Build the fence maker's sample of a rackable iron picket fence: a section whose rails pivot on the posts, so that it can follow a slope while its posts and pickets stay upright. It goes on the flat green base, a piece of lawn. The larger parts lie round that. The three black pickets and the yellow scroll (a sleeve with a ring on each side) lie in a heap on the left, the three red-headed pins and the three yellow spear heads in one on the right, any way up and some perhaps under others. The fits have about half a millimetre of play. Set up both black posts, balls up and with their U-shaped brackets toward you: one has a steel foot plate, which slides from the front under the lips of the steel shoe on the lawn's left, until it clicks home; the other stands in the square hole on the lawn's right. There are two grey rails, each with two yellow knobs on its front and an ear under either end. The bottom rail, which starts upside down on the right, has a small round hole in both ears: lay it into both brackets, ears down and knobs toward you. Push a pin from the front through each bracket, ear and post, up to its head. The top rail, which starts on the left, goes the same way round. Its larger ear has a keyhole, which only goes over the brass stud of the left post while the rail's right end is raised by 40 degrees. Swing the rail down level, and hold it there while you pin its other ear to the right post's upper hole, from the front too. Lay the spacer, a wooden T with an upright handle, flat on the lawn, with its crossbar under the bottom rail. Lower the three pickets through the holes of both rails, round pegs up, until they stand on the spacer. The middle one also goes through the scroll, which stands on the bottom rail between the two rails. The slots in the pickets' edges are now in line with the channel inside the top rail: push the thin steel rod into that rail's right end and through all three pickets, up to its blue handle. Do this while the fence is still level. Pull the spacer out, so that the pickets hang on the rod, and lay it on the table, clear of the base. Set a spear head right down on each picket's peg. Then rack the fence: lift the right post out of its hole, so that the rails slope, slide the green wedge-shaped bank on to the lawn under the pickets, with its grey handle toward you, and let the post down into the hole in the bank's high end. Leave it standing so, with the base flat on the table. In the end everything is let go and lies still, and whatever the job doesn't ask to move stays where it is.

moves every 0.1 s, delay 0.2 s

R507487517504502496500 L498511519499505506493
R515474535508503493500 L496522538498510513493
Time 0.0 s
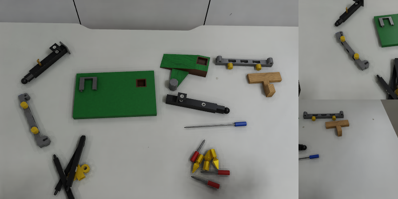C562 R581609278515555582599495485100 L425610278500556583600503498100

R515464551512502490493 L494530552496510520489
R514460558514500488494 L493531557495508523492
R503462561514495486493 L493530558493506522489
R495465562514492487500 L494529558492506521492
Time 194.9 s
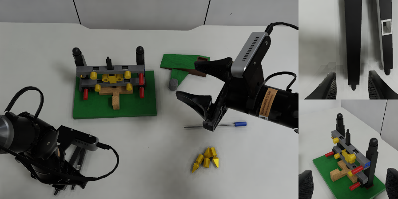C562 R520615324418530549551500586069 L448669284492598484594502466029

L502505500
L502502500
L502501501
hold
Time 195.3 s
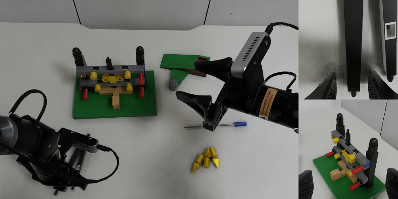C562 R520615324418530549551500586069 L448671284492598484594502466029

hold
L501501500500500499471
L500501500499500500471
L500501500499500500485
L500500500500500500490
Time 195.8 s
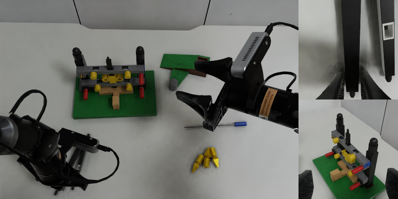C562 R520615324418530549551500586069 L448672284493598484594501466013

L500501501500500500490
L500501501500500500490
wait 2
L500492500
L501484500
L504476504501505499490
L507471509501510499490
L512478515501518499490
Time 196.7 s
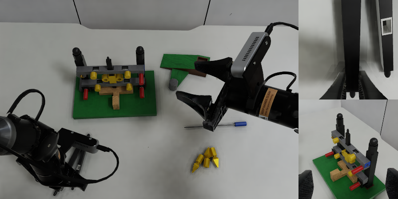C562 R520615324418530549551500586069 L448669283493598483594501466011

L515487518501524499490
L519494522502530499490
L521498524501534500490
L522499525501536500490
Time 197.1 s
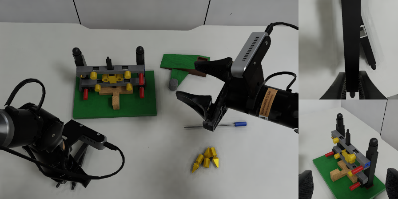C562 R520615324418530549551500586069 L453664287492599485586499449011

L522499526501537500490
L523499527502538500490
L523498528502538501490
L524498528502538501490
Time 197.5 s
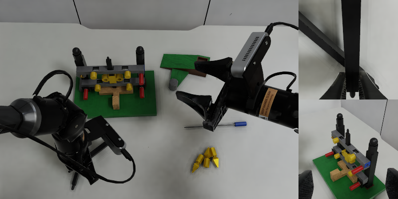C562 R520615324418530549551500586069 L460665294489599489561498421011

L524498528502537501490
L525498529502537502490
L525498529502537502490
L522502526502533502490
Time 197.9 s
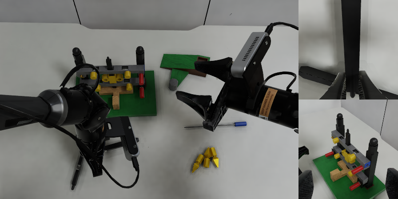C562 R520615324418530549551500586069 L467667303486599496524499403011

L519506522502528502490
L511510514501517502490
L506511509502509501490
L504506507502504500490
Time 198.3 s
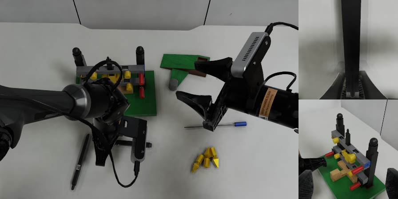C562 R520615324418530549551500586069 L474669310484599501490500401011

L504500506503503500490
L503499505
L503499505
L503499505
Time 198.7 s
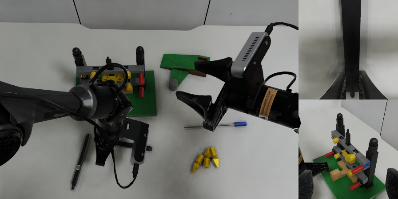C562 R520615324418530549551500586069 L474672310483598502485499401011

L503499505
L503499504
L502499502
hold
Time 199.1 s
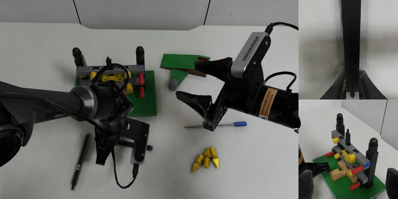C562 R520615324418530549551500586069 L474672311483598503483500401011

hold
hold
L500500500500499500514
hold
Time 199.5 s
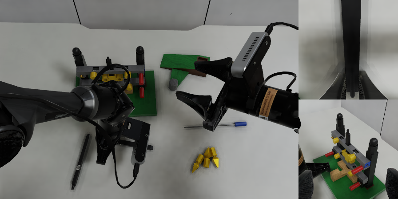C562 R520615324418530549551500586069 L475672311483598504483501401011

L500500500500500500512
hold
L503484499
L506469498
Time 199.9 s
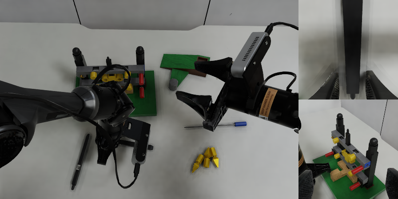C562 R520615324418530549551500586069 L475672311483598504484501401025

L504462496500493498500
L501462495500486496500
L495473491500475495500
L491481490500467494500
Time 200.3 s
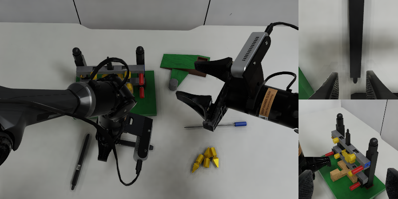C562 R520615324418530549551500586069 L476664312484599505486503401025

L487486489499460493500
L484489487498456493500
L485489487498454492500
L486489488498454492500
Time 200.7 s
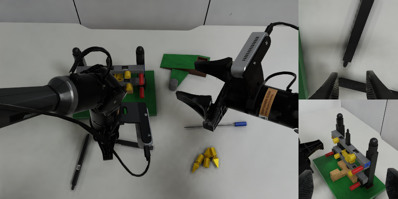C562 R520615324418530549551500586069 L474657309490599501527504404025

L487489489497454492505
L488489490497454492505
L490491492497454493500
L491492493497453493500
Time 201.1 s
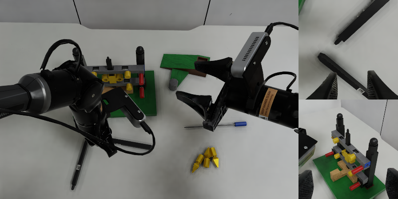C562 R520615324418530549551500586069 L470654307497600497566500425028

L493493495496453493500
L494494496495453493500
L496495498494454493500
L496496499493454494500
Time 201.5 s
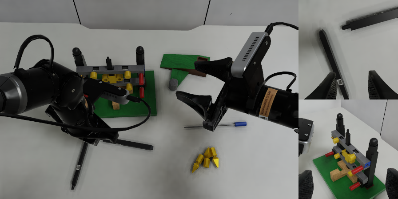C562 R520615324418530549551500586069 L468652306505600495594493467029

L498497501493454494500
L498498502492454494500
L500499505491454494500
L500500506491454494500
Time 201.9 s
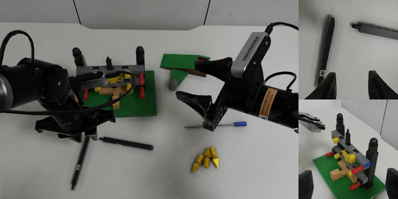C562 R520615324418530549551500586069 L467651307514599493598488517029

L502502507490454495500
L502504508488454495500
L502505508487455495500
L503504509487455495500
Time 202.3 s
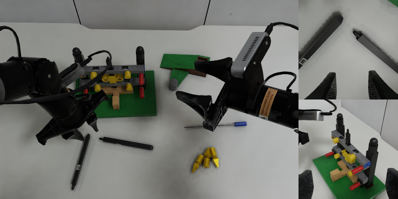C562 R520615324418530549551500586069 L467651310522597493576487563029

L506507511487456495500
L508511511487456495500
L509516508491470496500
L510519504496483497500
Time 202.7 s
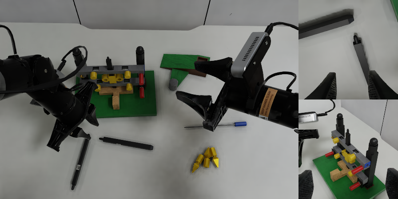C562 R520615324418530549551500586069 L468654313530595492531498595029

L506513501499494498500
L503507498499497499500
L501503496
L501502495
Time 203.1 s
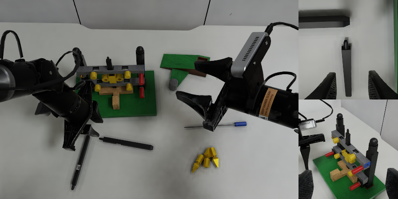C562 R520615324418530549551500586069 L469658316533594495517499599029

L500502495
L500502495
L500502495
L500502497
hold
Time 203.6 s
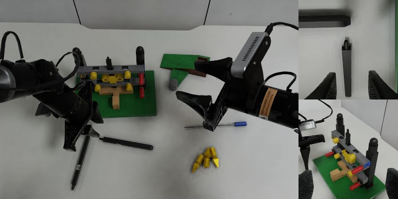C562 R520615324418530549551500586069 L470658316533594495516500599029

hold
hold
hold
L504510498
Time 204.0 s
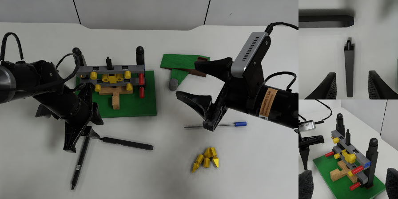C562 R520615324418530549551500586069 L470659315533594494516500599029

L507518497
L507519497500501500500
L507517499
L506514500
L506513500
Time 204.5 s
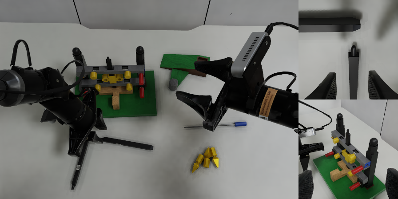C562 R520615324418530549551500586069 L471664314533594493516501599029

L504510500
L503508501
L503508501
L503508500
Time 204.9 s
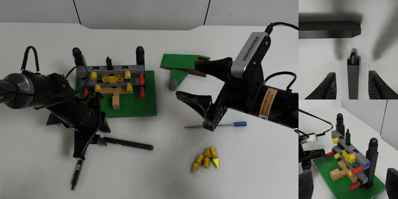C562 R520615324418530549551500586069 L473668313533594493517501599029

L504508500
L503506500
L502504500
hold
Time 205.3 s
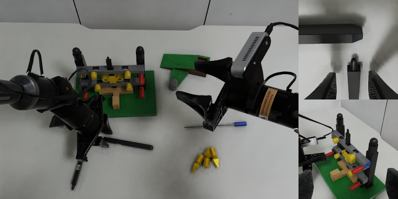C562 R520615324418530549551500586069 L474671313533594493517501599029

hold
hold
hold
L500500500500500500471
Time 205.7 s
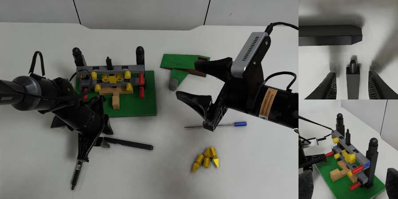C562 R520615324418530549551500586069 L474671313533594494517501599029

L500500500500500500471
L500500500500500500485
L500500500500500500490
L500500500500500500490
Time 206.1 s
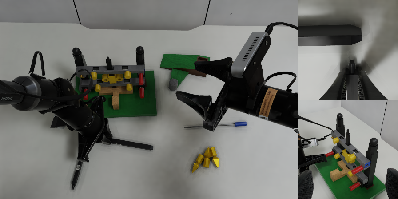C562 R520615324418530549551500586069 L474671313533594494517501599011

L500500500500500500490
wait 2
L500491500
L500482500
L500470503505503499490
L500461506510506497490
L499462510518509497490
L498467512523512497490
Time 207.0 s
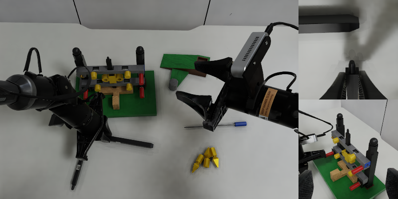C562 R520615324418530549551500586069 L474666314534594496517498598011

L497469515528515499490
L498467521533516499490
L498465523535516501490
L498464524536516504490
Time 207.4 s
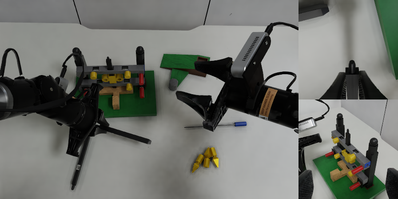C562 R520615324418530549551500586069 L474654317538591517533470590011

L498463524536515507490
L497462524535515509490
L497461524535514512490
L496460524534513514490
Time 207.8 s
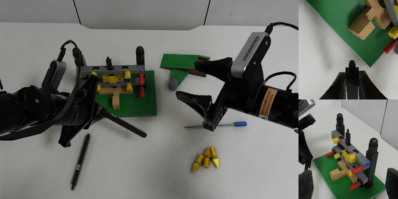C562 R520615324418530549551500586069 L473646322538583540548445568011

L496459524534512517490
L496459524533511520490
L495458525532509523490
L494457525530507524490
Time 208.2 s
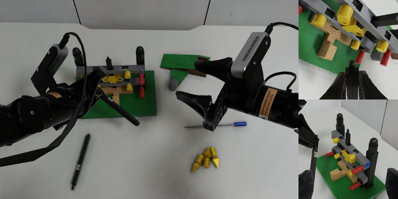C562 R520615324418530549551500586069 L473635328534570562567435537011

L494454525528505526490
L496451527528504528490
L495449527526501529490
L495449527524499531490
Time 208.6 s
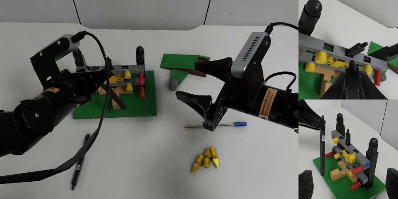C562 R520615324418530549551500586069 L471625334523557579586450511011

L494452526520496533490
L494454526518493534490
L495476519512494524490
L496497512507496514490
